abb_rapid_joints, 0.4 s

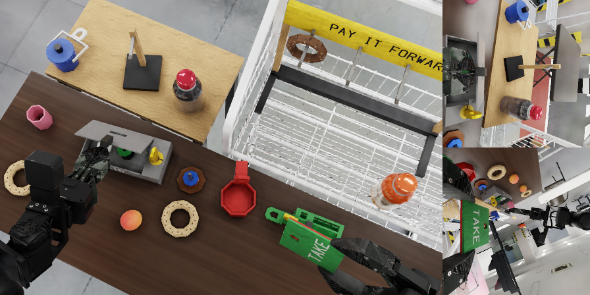R joints -19 -66 47 -111 19 -42 5, 306 -31 241, 11 99 -13, 41 7 91, 72. L joints 54 31 29 -139 53 30 18, 339 399 107, 80 10 -59, 13 -99 1, 0. Camera 190 89 985, 27 12 -96, 40 -92 0
T_ROB_R: MoveAbsJ [-19.0,-65.9,46.8,-111.1,18.5,-42.0,5.0], vmax, fine, tool0;
T_ROB_R: g_MoveTo 72.0;
T_ROB_L: MoveAbsJ [53.7,31.3,28.8,-138.7,53.1,30.4,17.9], vmax, fine, tool0;
T_ROB_L: g_MoveTo 0.0;

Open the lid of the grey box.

T_ROB_R: g_MoveTo 58.3;
T_ROB_L: MoveAbsJ [38.3,38.4,31.8,-136.3,68.2,47.3,27.3], vmax, fine, tool0;
